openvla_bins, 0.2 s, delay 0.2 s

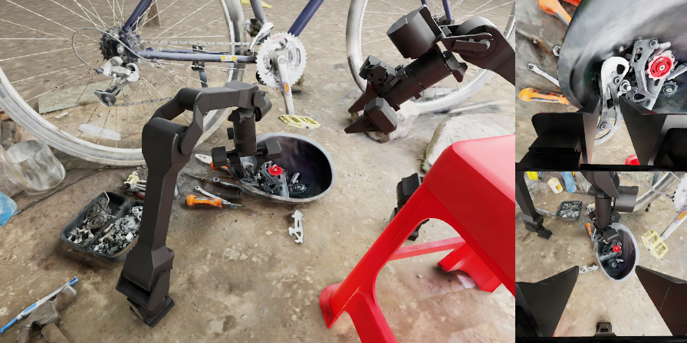R 206 -115 634, -64 42 64, 31 -61 73, 86. L -27 6 835, 4 77 64, 98 -14 11, 24. Camera 632, 0 -76 -65

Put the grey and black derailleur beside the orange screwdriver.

128 128 128 128 128 128 255 128 121 122 128 128 128 0
